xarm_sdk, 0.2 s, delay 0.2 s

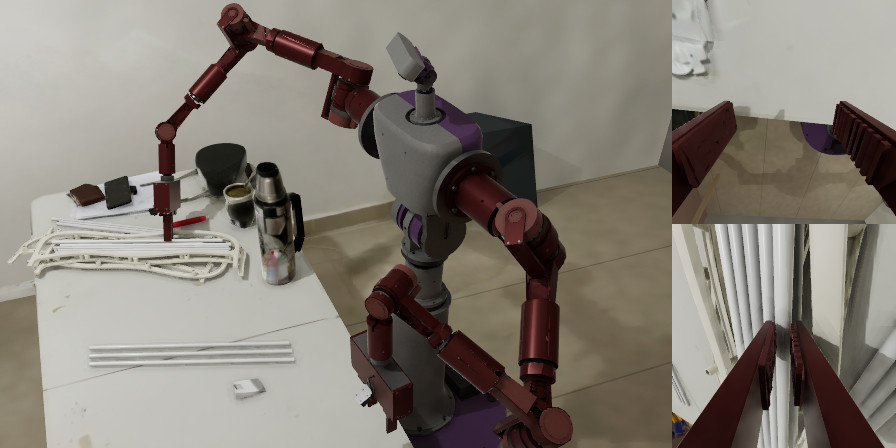R 539 -501 50, 22 41 -89, -39 -79 -46, 9. L 367 405 129, -7 -3 -100, 0 -100 3, 66. Base. Head -20 54. Camera 915 1259 1279, -38 -73 -56, -89 46 0
right.set_servo_cartesian([539.3, -500.9, 50.3, -152.3, -0.9, -26.8])
right.set_gripper_position(79)
left.set_servo_cartesian([366.6, 404.6, 128.8, 178.6, 4.1, 0.1])
left.set_gripper_position(610)
base.move(0.0, 0.0, 0.0)
head.move(-19.5, 54.0)

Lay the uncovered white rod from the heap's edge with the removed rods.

right.set_servo_cartesian([550.4, -503.2, 70.7, -152.0, -0.9, -26.7])
right.set_gripper_position(23)
left.set_servo_cartesian([366.7, 404.5, 128.8, 178.6, 4.2, 0.1])
left.set_gripper_position(611)
head.move(-19.5, 53.9)
